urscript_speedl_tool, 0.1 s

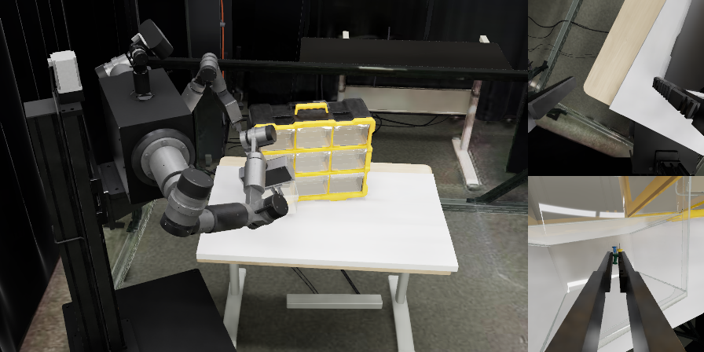R 58 1224 1656, 37 89 26, 93 -36 -9, 7. L -96 1147 1962, 27 95 12, 40 0 -92, 92. Camera 1286, 0 56 83, 100 0 0

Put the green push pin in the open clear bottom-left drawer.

speedl(in_tool([0.000, 0.000, 0.000, 0.00, 0.00, 0.00]), a=5) # right
rq_move(255) # right
speedl(in_tool([0.000, 0.000, 0.000, 0.00, 0.00, 0.00]), a=5) # left
rq_move(0) # left
